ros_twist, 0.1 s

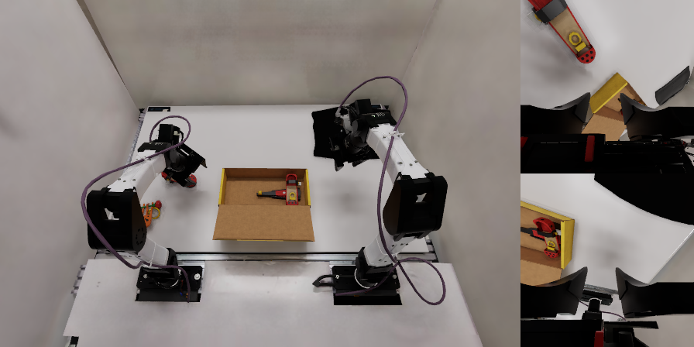R 334 -264 163, 32 10 -94, 27 -96 -1, 55. L 326 248 114, 41 -8 -91, 70 -62 37, 65. Camera -209 2 946, 54 2 -84, 1 -100 -2

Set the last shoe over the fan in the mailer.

right_twist: {linear: {x: 0.000, y: 0.000, z: 0.000}, angular: {x: 0.00, y: 0.00, z: 0.00}}
right_gripper: {position: 0.054}
left_twist: {linear: {x: 0.007, y: 0.071, z: -0.004}, angular: {x: 0.04, y: 0.18, z: 0.57}}
left_gripper: {position: 0.065}
